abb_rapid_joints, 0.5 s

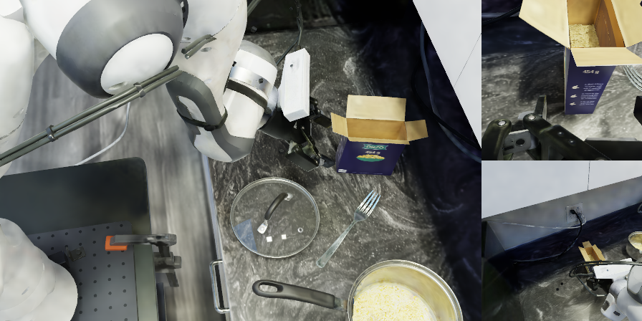R joints 13 29 16 -131 -122 135 -30, 559 206 72, 78 -19 -60, -24 -97 0, 88. Camera 286 -337 943, 9 52 -85, 98 -18 0
MoveAbsJ [12.7,28.5,15.7,-131.0,-121.7,134.8,-29.9], vmax, fine, tool0;
g_MoveTo 87.8;

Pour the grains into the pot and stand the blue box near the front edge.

MoveAbsJ [12.3,35.1,13.9,-124.9,-124.6,135.3,-29.3], vmax, fine, tool0;
